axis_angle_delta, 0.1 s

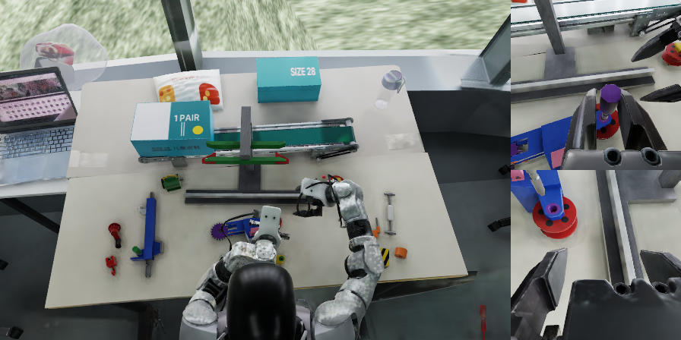R 357 -111 66, 13 71 -69, 99 -13 6, 68. L 309 -35 123, 85 -17 -50, -20 -98 0, 15. Camera -30 8 1063, 45 0 -90, -3 -100 -2

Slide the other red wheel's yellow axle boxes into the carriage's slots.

right position: 0.0 0.0 0.0; rotation: -0.46 0.29 0.84 0.1; gripper: 6.9
left position: 0.4 0.0 -0.8; rotation: 0.07 -0.03 1.00 2.1; gripper: 0.0
